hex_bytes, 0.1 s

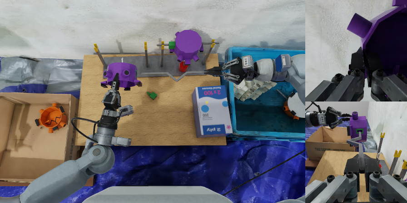R 181 698 315, -98 19 6, 4 -11 99, 7. L -136 702 304, 17 -15 97, 17 98 12, 4. Camera 1184, -2 96 28, 100 2 0

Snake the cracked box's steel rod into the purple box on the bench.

8007FD80B800800800FFF800800800800800800FFF
